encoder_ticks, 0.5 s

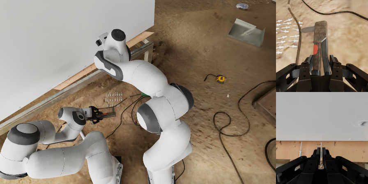R joints 22 3 5 -111 11 145 -65, 607 154 399, 39 33 -86, 64 -77 0, 5. L joints -73 -45 120 -158 12 165 82, 362 243 29, 26 -58 -78, -96 -8 -26, 35. Camera -176 -9 1205, 53 -3 -85, -6 -100 0
2299,2086,2110,781,2175,3692,1303,5,1216,1536,3411,250,2185,3925,2982,35

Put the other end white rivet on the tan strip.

2294,2069,2109,786,2177,3665,1299,24,1201,1530,3428,253,2189,3933,2984,58
